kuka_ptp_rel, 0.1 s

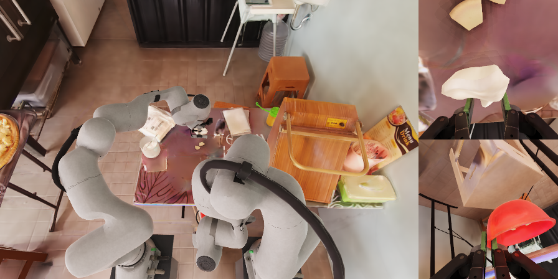R joints 45 27 25 -162 -101 128 32, 162 -75 -46, 61 -17 -77, 54 80 25, 5. L joints -147 -69 114 -101 92 121 111, 660 43 34, 31 6 -95, -4 100 4, 41. Camera -106 -15 1124, 52 0 -85, 2 -100 1

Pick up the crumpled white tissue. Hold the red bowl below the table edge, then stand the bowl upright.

R: GRIP(0.0)
L: PTP_REL {A1 0.07, A2 -0.43, A3 -0.32, A4 0.14, A5 0.29, A6 -0.47, A7 0.17}
L: GRIP(76.0)
